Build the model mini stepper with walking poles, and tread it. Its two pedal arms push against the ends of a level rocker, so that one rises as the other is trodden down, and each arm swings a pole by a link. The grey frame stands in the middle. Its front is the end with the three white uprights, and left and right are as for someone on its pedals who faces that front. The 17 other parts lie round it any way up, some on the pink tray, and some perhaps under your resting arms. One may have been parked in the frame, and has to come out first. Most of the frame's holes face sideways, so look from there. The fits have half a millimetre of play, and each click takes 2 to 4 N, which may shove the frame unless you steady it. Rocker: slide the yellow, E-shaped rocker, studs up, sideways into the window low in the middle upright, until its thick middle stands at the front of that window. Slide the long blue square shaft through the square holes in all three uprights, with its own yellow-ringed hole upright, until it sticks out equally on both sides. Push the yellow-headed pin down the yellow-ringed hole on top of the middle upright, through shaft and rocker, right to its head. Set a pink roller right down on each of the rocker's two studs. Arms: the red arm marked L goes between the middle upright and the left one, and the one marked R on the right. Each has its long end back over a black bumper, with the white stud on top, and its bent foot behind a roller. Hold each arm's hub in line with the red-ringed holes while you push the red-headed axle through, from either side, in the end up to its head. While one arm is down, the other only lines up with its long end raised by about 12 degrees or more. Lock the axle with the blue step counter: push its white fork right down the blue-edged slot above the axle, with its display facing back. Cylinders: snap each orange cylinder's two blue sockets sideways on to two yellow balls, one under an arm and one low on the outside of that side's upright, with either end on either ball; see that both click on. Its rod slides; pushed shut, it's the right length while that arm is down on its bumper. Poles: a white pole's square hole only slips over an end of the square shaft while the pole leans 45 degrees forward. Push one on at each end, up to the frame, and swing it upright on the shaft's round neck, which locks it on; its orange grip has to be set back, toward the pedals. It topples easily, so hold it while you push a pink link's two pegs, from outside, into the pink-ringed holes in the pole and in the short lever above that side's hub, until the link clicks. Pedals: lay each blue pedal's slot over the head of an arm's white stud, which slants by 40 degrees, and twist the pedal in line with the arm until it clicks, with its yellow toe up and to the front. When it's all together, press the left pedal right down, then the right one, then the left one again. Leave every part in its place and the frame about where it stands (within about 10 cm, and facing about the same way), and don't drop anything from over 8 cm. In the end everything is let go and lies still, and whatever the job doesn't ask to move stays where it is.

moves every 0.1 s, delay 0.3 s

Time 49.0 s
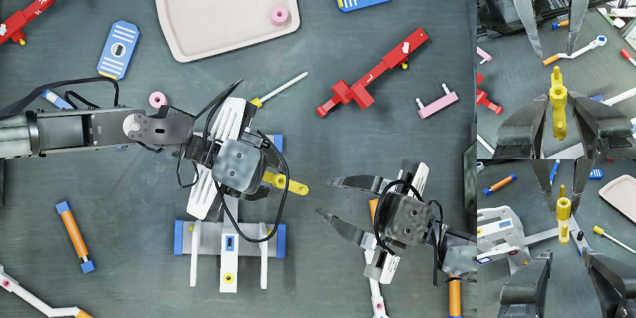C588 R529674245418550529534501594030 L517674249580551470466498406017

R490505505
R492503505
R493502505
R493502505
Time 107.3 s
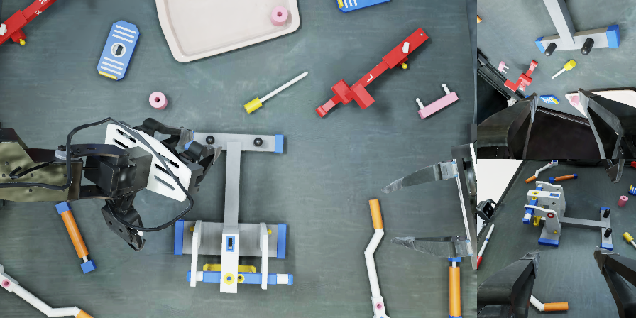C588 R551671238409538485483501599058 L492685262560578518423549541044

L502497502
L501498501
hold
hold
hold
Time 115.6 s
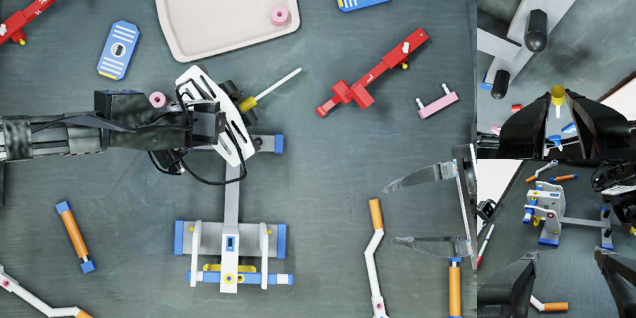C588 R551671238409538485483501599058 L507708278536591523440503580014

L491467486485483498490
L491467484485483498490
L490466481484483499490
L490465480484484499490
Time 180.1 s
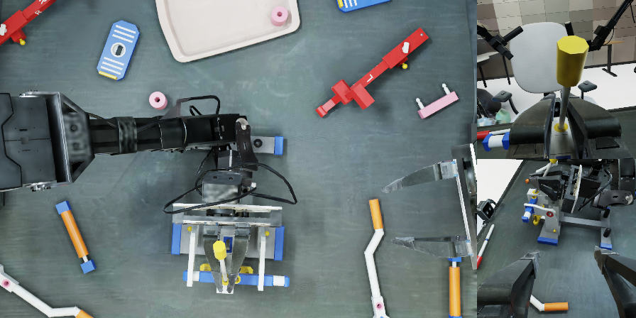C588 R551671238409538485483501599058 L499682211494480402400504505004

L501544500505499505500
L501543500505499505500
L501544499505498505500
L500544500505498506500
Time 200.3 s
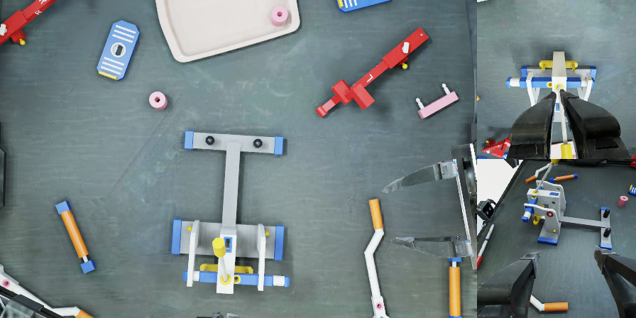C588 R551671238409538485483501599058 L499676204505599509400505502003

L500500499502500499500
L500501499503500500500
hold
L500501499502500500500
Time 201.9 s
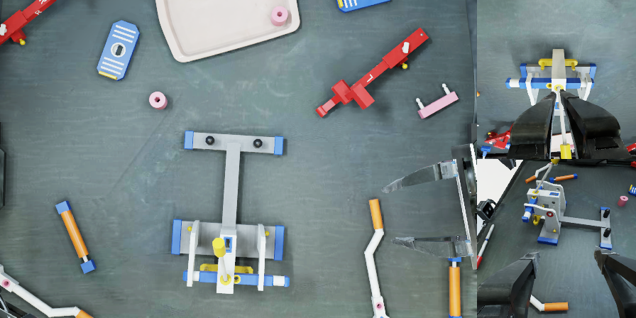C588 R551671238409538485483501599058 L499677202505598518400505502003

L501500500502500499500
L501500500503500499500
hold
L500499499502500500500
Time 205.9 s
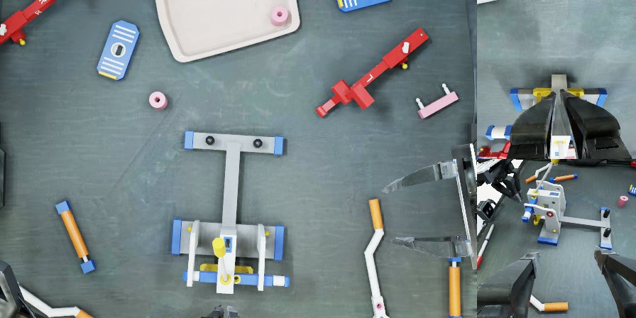C588 R551671238409538485483501599058 L499700200505596526400505501003

R482494476492495502500 L500469500498498500528
R482493475492495502500 L502466499497498499517
R478493474491497502460 L503460498496498498500
R474496474491499502460 L504455499495498498500
R470496470490499502460 L504450500494497498500
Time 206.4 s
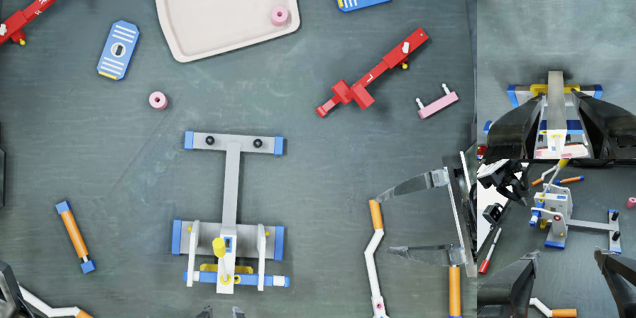C588 R548671233409537480480505598058 L498697201503596526400503500028

R479497478493499502474 L505461501495498498500
R478503481495503502489 L504460502496498498500
R474510480496505501500 L504457502496497498500
R471515476496507501500 L503451502495497498500
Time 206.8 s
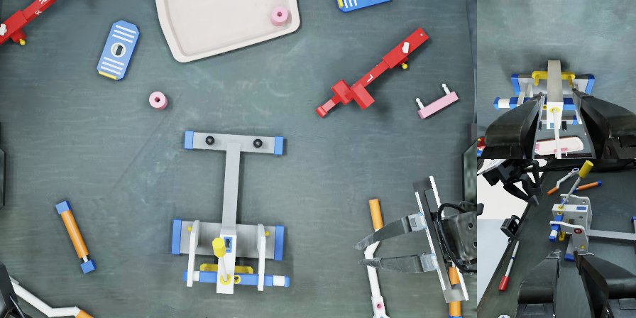C588 R540671224409534474478515596006 L498686199502597523400503497030

R479508484498505501500 L504464503496498498500
R484514488502507501500 L503466504495498499500
R484522490505510501500 L502463504495497499500
R484529487506511501500 L502459505495497500500
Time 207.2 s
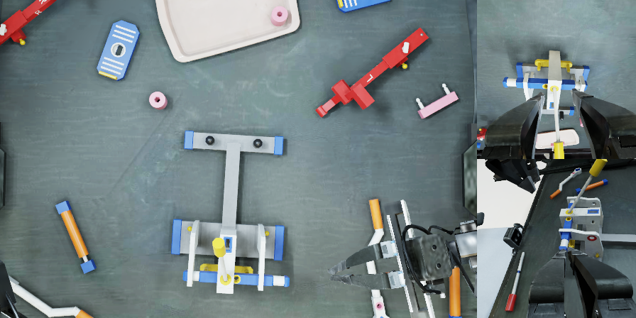C588 R532675217408533477483520597000 L498674199502598520400503494030

R488528490508511501500 L501466513491494500500
R493528495511511501500 L501474521488491501500
R498522498510509502500 L501481529485488501500
R500516499509507502500 L499483534483487500500
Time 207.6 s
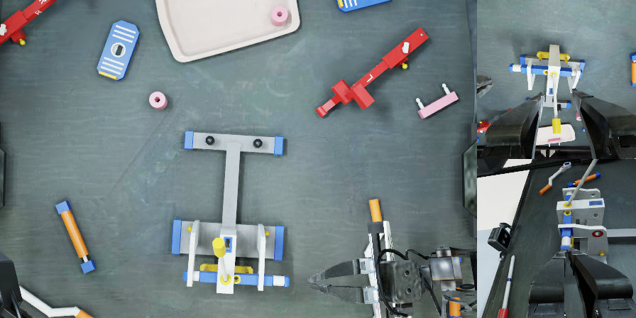C588 R526685213407535490495514599000 L498662200501599514400503491030

R500506500505504502500 L498487534482487500500
R500499499502502502500 L497489532482487500500
R499495499 L497491530483487500500
R499494499 L497491529483487500500
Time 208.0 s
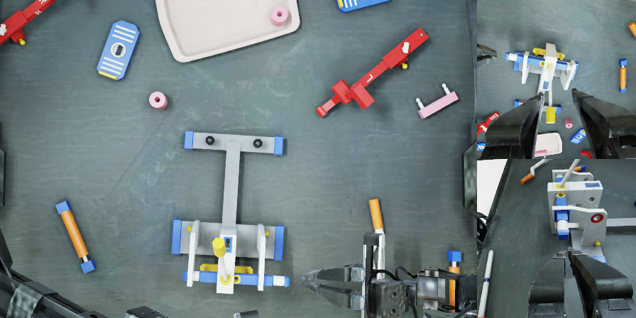C588 R526695213406535504505502600000 L498658209498600498403497477030

R499494498 L498494525484488500500
R499493497 L498497522485489500500
R499494497 L498499519486489500500
R500495499 L499500518486490500500
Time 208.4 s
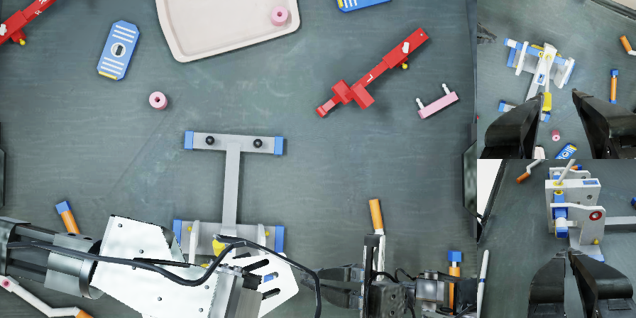C588 R526695213406535507507500600000 L497657219498598478407490463030

R500497500 L499501518486490500500
L500500518486490500500
L499498512490494499500
L499498509492495499500
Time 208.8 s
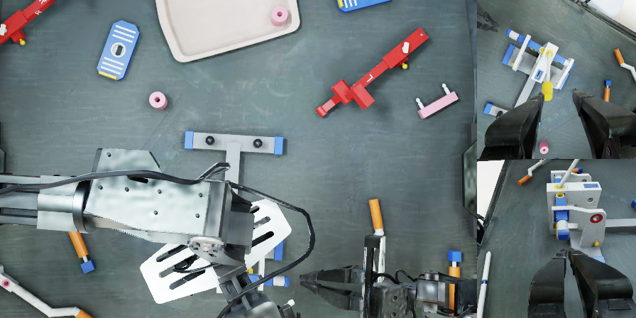C588 R525694212406534506507501600000 L497659226500593463413482454030

L499497507492496499500
L500498509492495499500
L500497510493495498500
L501497509494496498500
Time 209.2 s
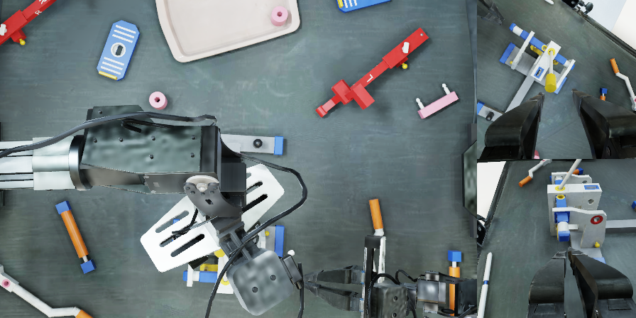C588 R525694212406533506507501600000 L496660230503588453418475448030

L500497508494497499500
L500497508493496499500
L500496506495497498500
L501495504497499498500
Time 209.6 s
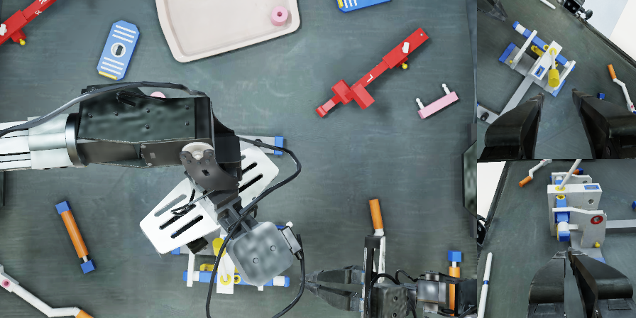C588 R525694212406533506506501600000 L496661233505585448421471445030

L501494501
L500495500
L501494500
L501495501
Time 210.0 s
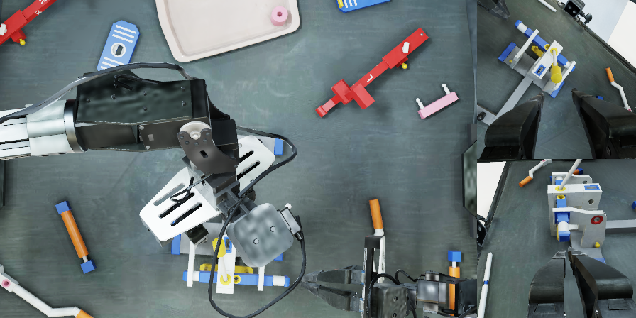C588 R525694212406533506506501600000 L496662235506583444423468444030

L501495501
L501496502
L501496501
L501497500
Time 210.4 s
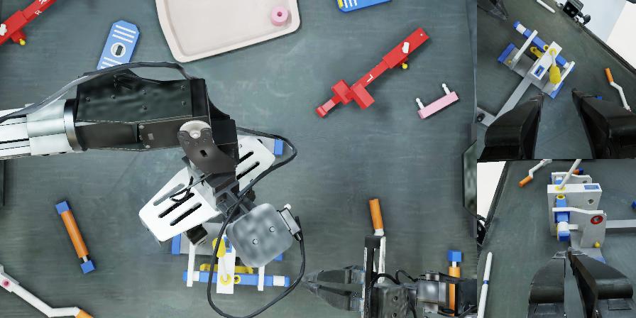C588 R525694212406533506506501600000 L496661235506582444423468445030

L501498500
hold
hold
hold
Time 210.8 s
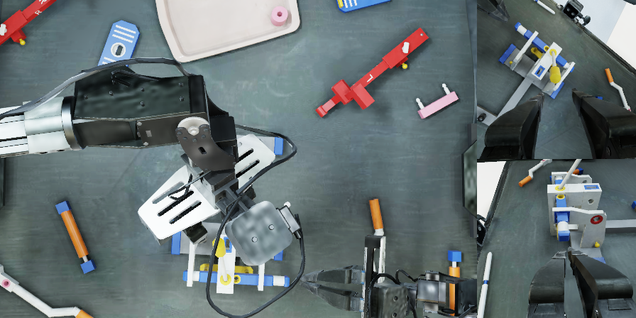C588 R525694212406533506506501600000 L496660235507582443423469445030

L501509493
L502516489
L501517489
L499518486
L499517487
L499517488
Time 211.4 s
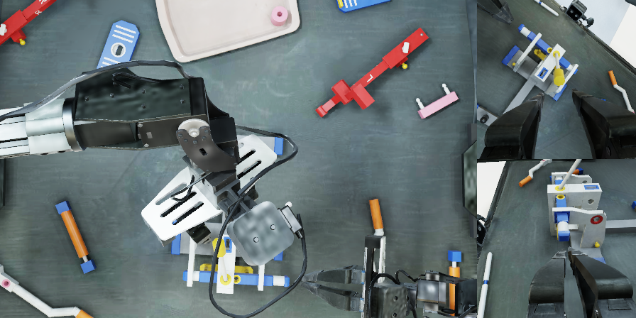C588 R525694212406533506506501600000 L497662234509582444423470444030

L498516489
L498516490
L498516491
L498516490
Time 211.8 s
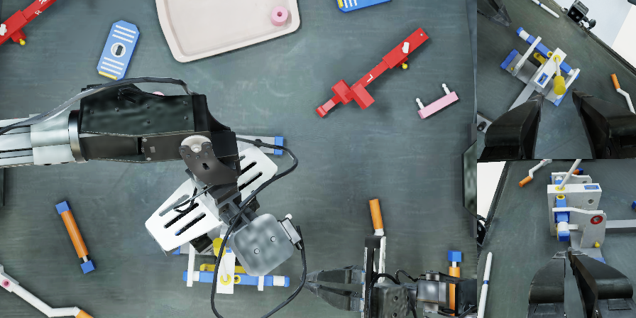C588 R525694212406533506506501600000 L498665231510582444422471444030

L498517491
L498518491
L498516493
L497514494
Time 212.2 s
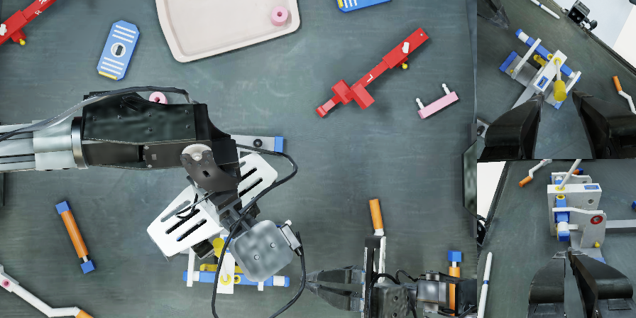C588 R525694212406533506506501600000 L498667230510582444422471444030

L496512494
L497511495
L497511495
L497510495
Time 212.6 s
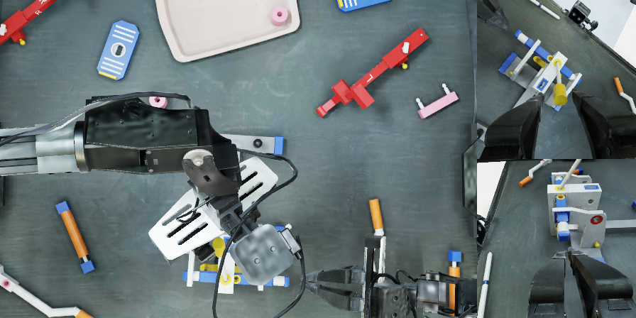C588 R525694212406533506506501600000 L498668229510582444422471444030

L497508496500500502476
L498505497500500501476
L499503499500500500487
L499502499500500500492
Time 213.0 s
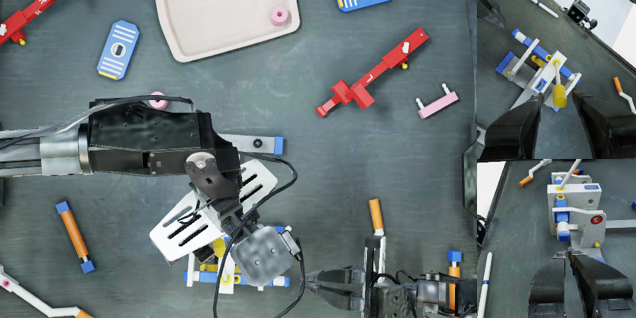C588 R525694212406533506506501600000 L498670228509582443423470444025

L500502500501500500492
L500502500501500501492
L500502500
L500502500
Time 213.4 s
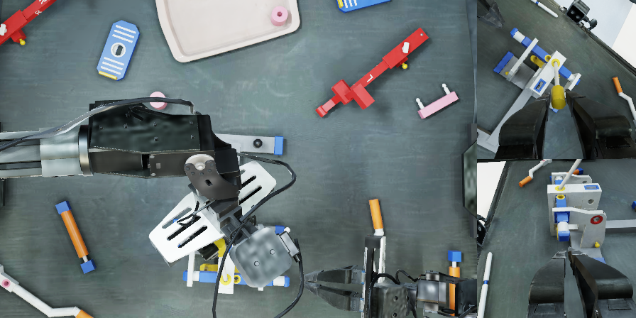C588 R525694212406533506506501600000 L497671228509582443423470444015

L499502499
L500502499
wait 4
L499502499
hold
L499497502
L499493504
L499493504
L500491504502500500490
L501491503
L501491502503499499490
R494500500 L501491500505499499490
R487499500 L502490499506499499490
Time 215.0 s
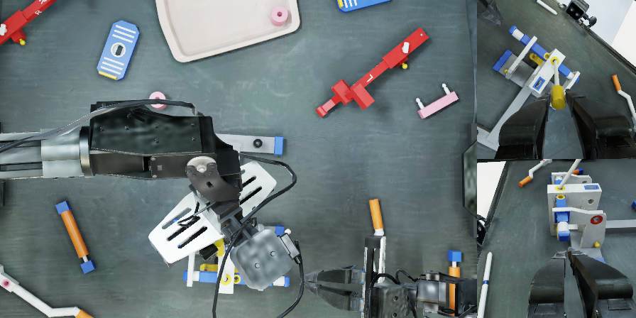C588 R525694212406533506506501600000 L497670228507583445423470444015

R486499501 L502489497508499499490
R487498501 L502488497509499499490
R490499499 L502488494511499500490
R490499499 L503487493513499500490
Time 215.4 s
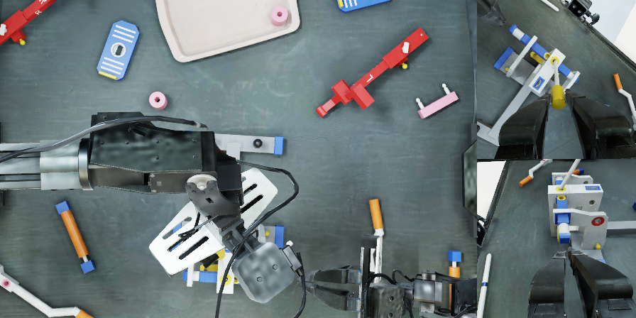C588 R524694212406534506506501600000 L497670227507586450423472442015

R490499499 L503488490515499500490
R490499500 L503487487516499500490
R492497499 L504487487517499500490
R495497499 L504489488516499500490
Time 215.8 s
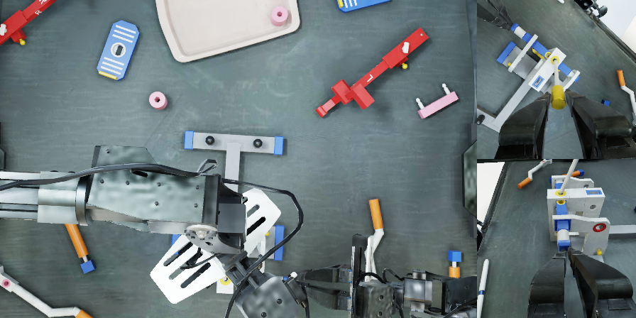C588 R521694213406534506506500600000 L497668224505593463424480438015

R497498499 L503490492511499500490
R497498499 L503490494509499499490
R497498499 L502491494508499499490
R497498499 L502491494508499499490
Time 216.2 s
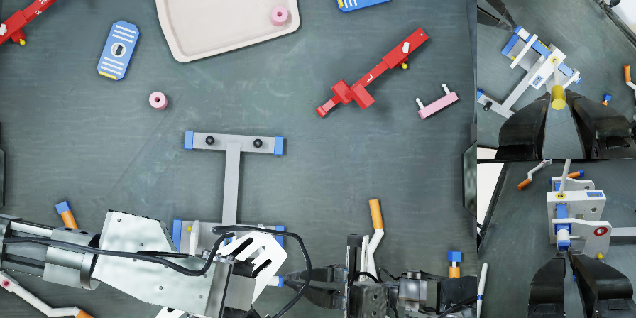C588 R520694213406534506506500600000 L498666218503598482425490435015

R498498499 L503491496506499499490
R498498499 L502491496506499499490
L503491495506498499490
L502490496505498498490
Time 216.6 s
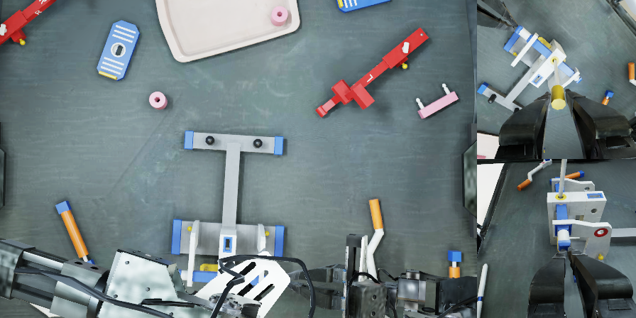C588 R519694213406534506507501600000 L498666216501600493425497434015

L502491500502498498490
L502491501
L502491502
L502491502
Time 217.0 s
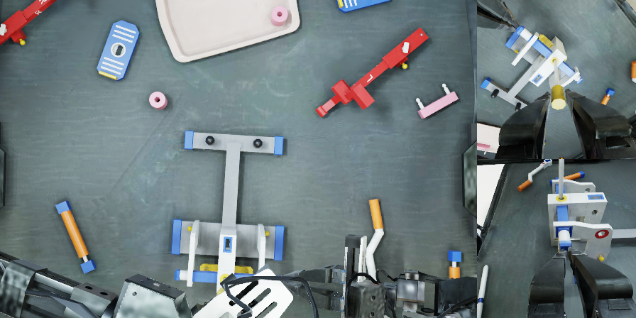C588 R519694213406533506506501600000 L499666214501600501425501434015

L502491502
L501493502
L501494502
L501495502
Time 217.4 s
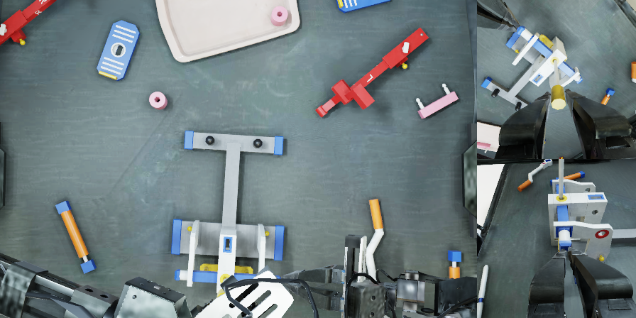C588 R519694213406533506506501600000 L499665213501600501425501433015

L500496501
L500497501
L500496502
L500497501
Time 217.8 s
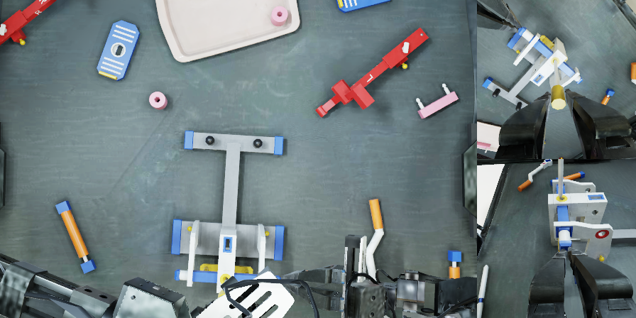C588 R519694212406533506506501600000 L499664213502600501426502433015

L500498501
hold
hold
hold
hold
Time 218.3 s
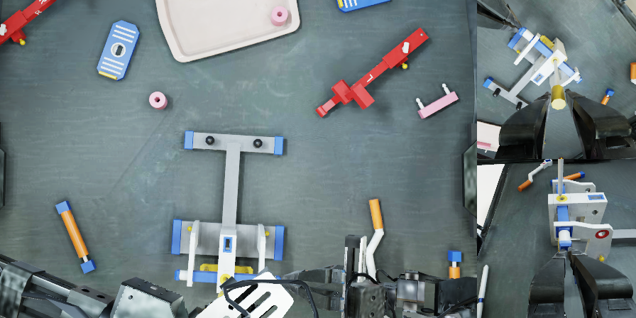C588 R519694212406533506506501600000 L499664213502600500426502433015

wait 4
R499500500 L500501501501501501490
R497500501
R497500500 L500502500501502502490
L500503501501502502490
L501505500
L500507500
R505502499 L501507499
R508502499 L501506499
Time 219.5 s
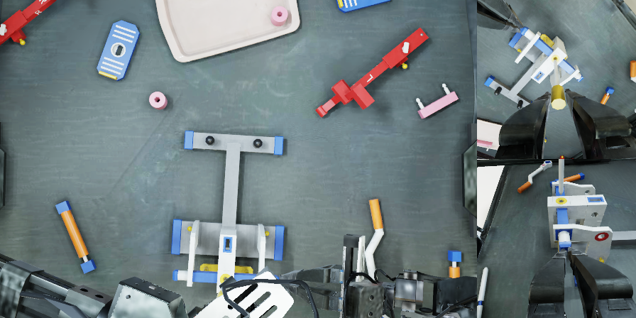C588 R518693213406533506506501600000 L499662214502600501425502434015

R510501499 L501507500
R512501499 L500505499
R512501499 L500503500
R512501499
R511502500
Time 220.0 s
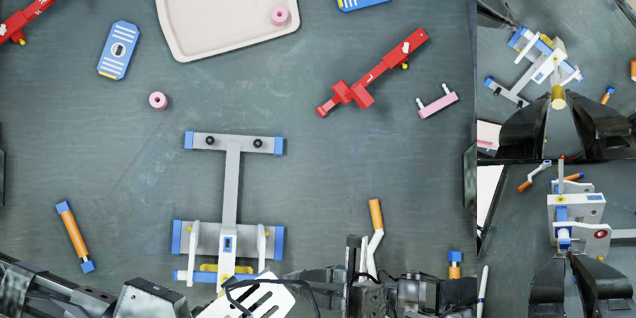C588 R519693213406533506507501600000 L499663214501600501425501434015

R508501501
R506501501
R504501500
R504502500
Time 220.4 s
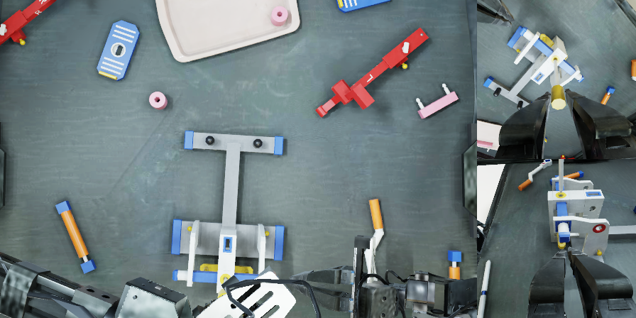C588 R522693212406533506507501600000 L499664214501600501425501434015

R504502500
R504502499
R503502500
hold
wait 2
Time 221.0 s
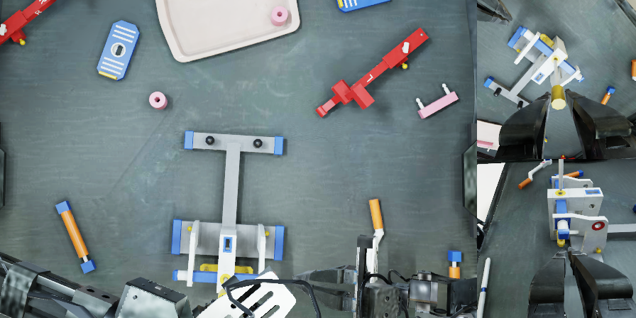C588 R523694212406533506506500600000 L499664214501600501425501434015

hold
L500501500
L500503500
L499505499
L499506500
L499505499500501500490
L500503500
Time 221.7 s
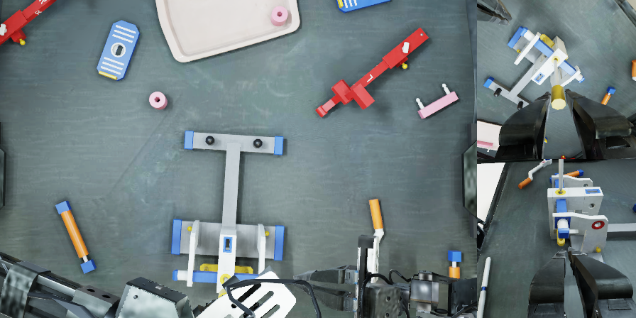C588 R523694212406533506507501600000 L499664214501600501425501434015

L500504500
L499503500
L500503500
L499503500
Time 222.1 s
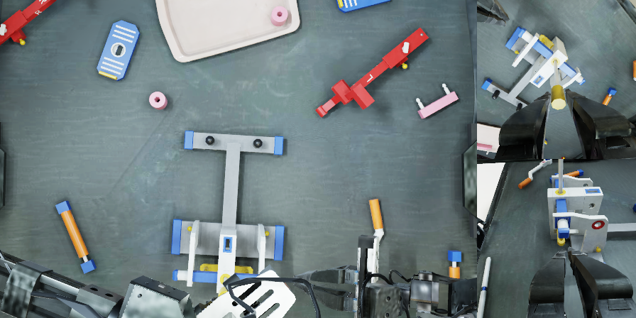C588 R523694212406533506507501600000 L499667214500600501424501435015

hold
L499496500
L499494500
L499493500
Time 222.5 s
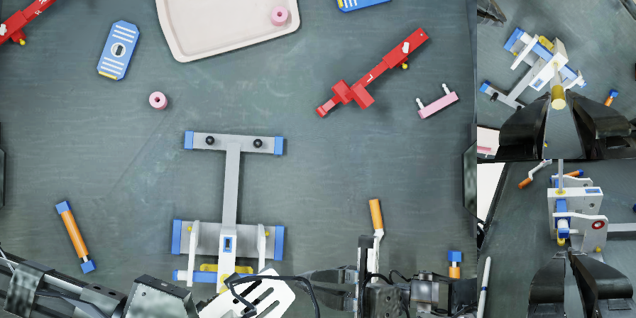C588 R523694212406533506507501600000 L499670214499600502424500435015

L499494501
L499494500
L499493500
L499495500
L499497500
hold
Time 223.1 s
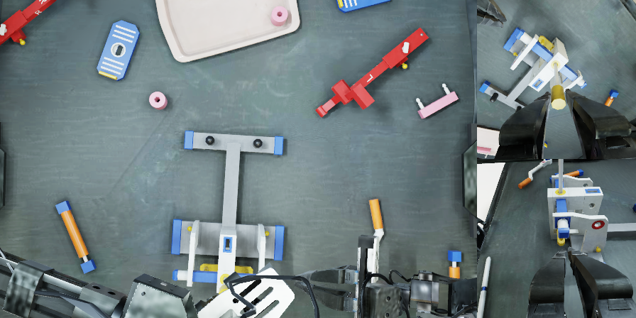C588 R523694212406533506507501600000 L499670214500600501424501435015

hold
hold
hold
hold
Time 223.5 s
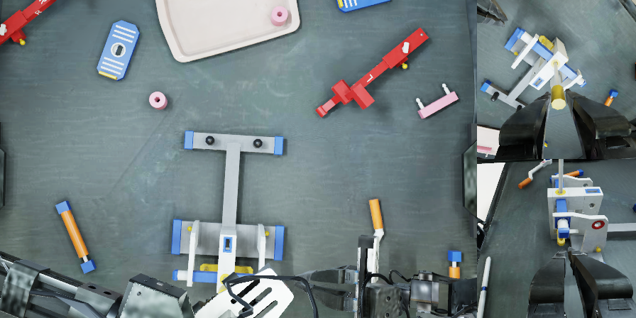C588 R523694212406533506507501600000 L499669214500600501424501435015

L501505500
L500510499499501500490
L501514500
L501516499
L501515500
L501516500
L501514500
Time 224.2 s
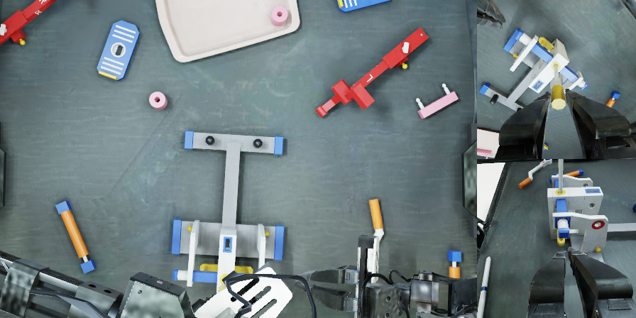C588 R523694212406533506507501600000 L499672214501600501424501435015

L501513500
L501512500
L500512499
L500514499
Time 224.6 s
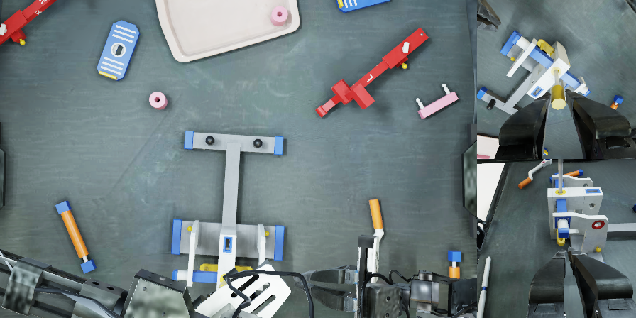C588 R523694212406533506507501600000 L499677214501600501424501435015

L500515499
L500516500
L500515499
L500512499
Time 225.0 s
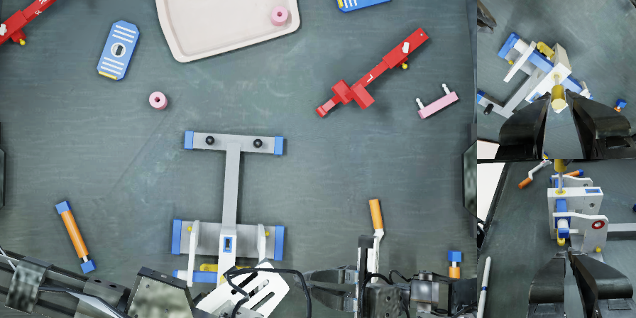C588 R523694212406533506507501600000 L499681214501600501424501436015

L500511500
L500511500
L500511499
L501511500
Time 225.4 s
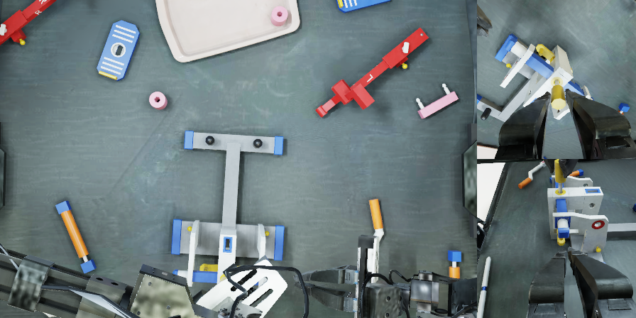C588 R523694212406533506507501600000 L499684214501600501424501436015

L500513499
L501513500
L500511500
L500509499
